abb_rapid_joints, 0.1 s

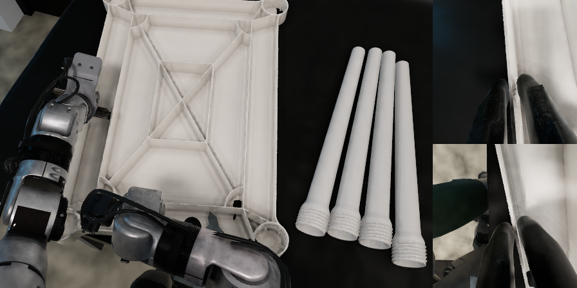R joints -70 19 71 24 5 74 51, 179 131 35, -4 16 -99, 97 23 0, 4. L joints -43 39 0 47 -13 49 -1, 390 344 31, 58 32 -75, 24 -95 -21, 7. Camera 89 -38 714, 39 15 -91, 35 -94 0
T_ROB_R: MoveAbsJ [-69.9,19.5,70.8,24.4,5.4,73.6,50.5], vmax, fine, tool0;
T_ROB_R: g_MoveTo 3.8;
T_ROB_L: MoveAbsJ [-43.3,38.5,0.4,46.6,-12.6,48.8,-1.3], vmax, fine, tool0;
T_ROB_L: g_MoveTo 7.0;

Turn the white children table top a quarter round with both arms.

T_ROB_R: g_MoveTo 0.0;
T_ROB_L: MoveAbsJ [-43.0,38.6,0.5,46.2,-12.9,48.9,-2.0], vmax, fine, tool0;
T_ROB_L: g_MoveTo 0.0;
